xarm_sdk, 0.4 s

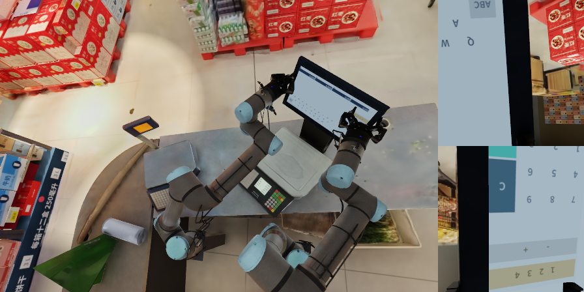R 580 -534 560, 87 -44 -21, 47 88 9, 88. L 781 -274 555, 71 -67 -22, 69 73 3, 0. Camera 144 -199 1398, 33 25 -91, 9 -97 -24
right.set_servo_cartesian([580.1, -534.1, 559.6, 155.6, 76.7, 128.3])
right.set_gripper_position(850)
left.set_servo_cartesian([781.1, -274.5, 555.1, 172.2, 77.4, 129.0])
left.set_gripper_position(0)

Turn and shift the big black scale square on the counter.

right.set_servo_cartesian([603.2, -548.0, 559.0, 155.6, 76.6, 135.2])
left.set_servo_cartesian([766.7, -263.6, 548.7, 183.4, 76.8, 147.4])
left.set_gripper_position(4)
